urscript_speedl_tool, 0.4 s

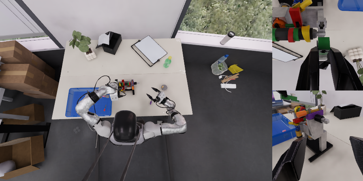R 117 859 262, -78 7 62, 63 1 78, 59. L -140 818 293, -2 88 48, -100 1 -8, 14. Camera 1053, 1 95 30, 100 -1 0

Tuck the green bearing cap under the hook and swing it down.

speedl(in_tool([0.000, 0.000, 0.000, 0.00, 0.00, 0.00]), a=5) # right
rq_move(72) # right
speedl(in_tool([0.010, 0.000, 0.016, 0.00, 0.00, 0.00]), a=5) # left
rq_move(255) # left
